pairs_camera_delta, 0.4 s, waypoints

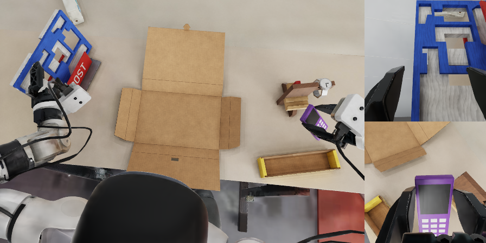R 271 -9 532, -52 -28 81, 55 -83 6, 40. L -317 -112 609, -25 -88 41, 20 37 91, 65. Camera 684, 0 -29 -96

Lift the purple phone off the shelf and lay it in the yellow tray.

R: position x=-15 y=+66 z=+35 rotation rx=-10.3 ry=+5.8 rz=-27.5 grip=-10 | L: position x=+0 y=+0 z=+0 grip=-1
